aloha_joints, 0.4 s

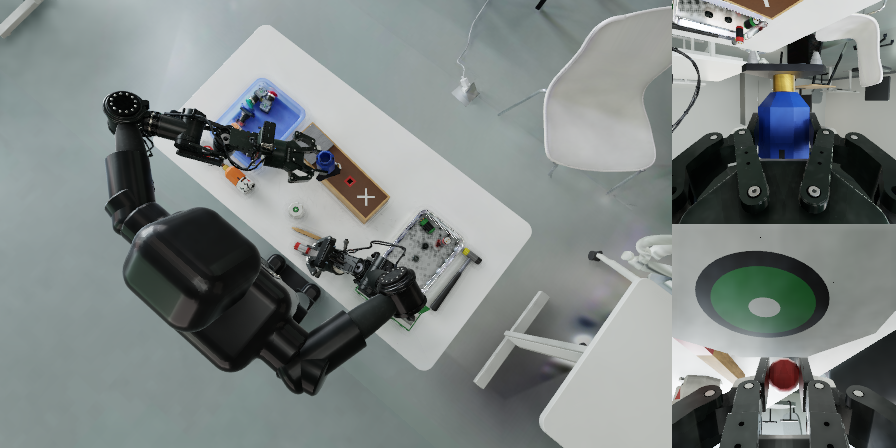R joints 77 -13 -52 86 -117 -23 9, 198 -46 21, -19 66 -73, -96 -27 0, 25. L joints -59 49 -11 -112 101 -1 5, 396 50 267, 55 -76 -34, 81 59 -1, 50. Camera 143 -203 1316, 14 11 -98, 65 -76 0
[-1.021, 0.853, -0.190, -1.951, 1.760, -0.014, 0.088, 0.57, 1.352, -0.234, -0.900, 1.493, -2.049, -0.400, 0.150, 0.29]

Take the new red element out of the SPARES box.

[-1.021, 0.853, -0.190, -1.951, 1.760, -0.014, 0.088, 0.09, 1.352, -0.235, -0.904, 1.494, -2.053, -0.397, 0.150, 0.47]
